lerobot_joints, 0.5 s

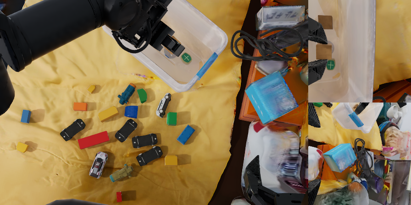R joints 60 -10 -4 -143 -6 25 4, 261 -230 226, 79 12 -60, 16 -99 1, 95. L joints -56 16 -78 -53 77 50 6, 490 31 66, 17 -32 -93, -51 -84 19, 32. Camera 165 6 993, 18 4 -98, 21 -98 0
{"right_j1.pos": 59.6, "right_j2.pos": -10.2, "right_j3.pos": -3.9, "right_j4.pos": -143.4, "right_j5.pos": -6.3, "right_j6.pos": 25.1, "right_j7.pos": 3.5, "right_grip.pos": 100, "left_j1.pos": -56.3, "left_j2.pos": 15.9, "left_j3.pos": -78.1, "left_j4.pos": -53.1, "left_j5.pos": 76.5, "left_j6.pos": 49.6, "left_j7.pos": 5.7, "left_grip.pos": 33}

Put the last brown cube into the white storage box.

{"right_j1.pos": 59.6, "right_j2.pos": -10.2, "right_j3.pos": -3.9, "right_j4.pos": -143.4, "right_j5.pos": -6.3, "right_j6.pos": 25.1, "right_j7.pos": 3.5, "right_grip.pos": 100, "left_j1.pos": -55.6, "left_j2.pos": 13.4, "left_j3.pos": -79.6, "left_j4.pos": -48.1, "left_j5.pos": 74.3, "left_j6.pos": 47.2, "left_j7.pos": 2.5, "left_grip.pos": 0}
